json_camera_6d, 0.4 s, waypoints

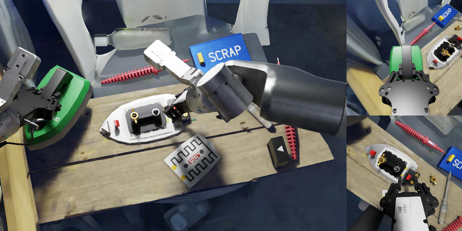R 4 -26 1042, -33 4 94, 67 -69 27, 30. L -253 -42 991, 33 -36 87, 89 44 -15, 22. Camera 1119, 0 -33 -95
{"right": {"position": [0.004, -0.026, 1.042], "rotation": [-0.665, -0.719, -0.204, 0.668, -0.694, 0.268], "gripper": 0.030}, "left": {"position": [-0.253, -0.042, 0.991], "rotation": [0.326, -0.825, -0.461, 0.887, 0.436, -0.154], "gripper": 0.022}}

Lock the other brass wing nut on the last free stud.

{"right": {"position": [0.092, -0.064, 1.076], "rotation": [-0.861, -0.402, -0.311, 0.306, -0.899, 0.314], "gripper": 0.030}, "left": {"position": [-0.253, -0.042, 0.991], "rotation": [0.325, -0.825, -0.461, 0.887, 0.436, -0.155], "gripper": 0.000}}
